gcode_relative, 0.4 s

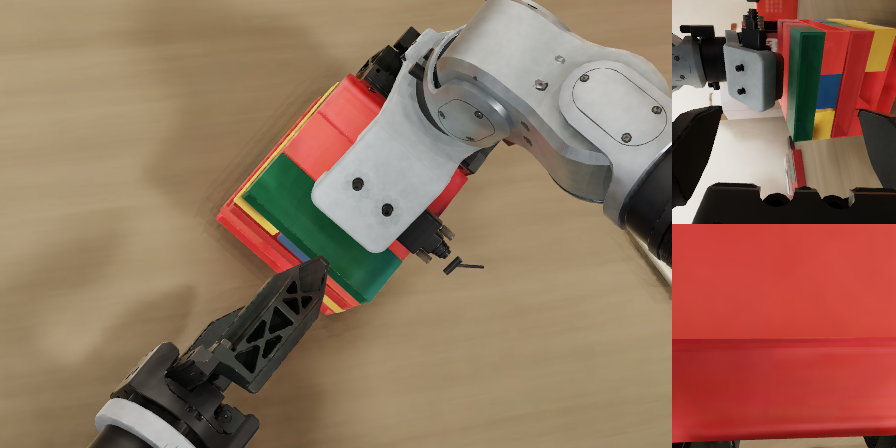R 326 -9 36, 10 -3 -99, 46 89 2, 47. L 196 56 97, 86 -46 -21, -19 9 -98, 82. Camera 101 194 703, 22 -25 -94, 20 -93 29

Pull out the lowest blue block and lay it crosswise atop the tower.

T1 G91 G1 X0.7 Y0.5 Z-0.8 A0.1 B2.6 C0.1 S39.0
T2 G91 G1 X-0.2 Y-0.2 Z-0.4 A-0.1 B0.1 C0.0 S81.8
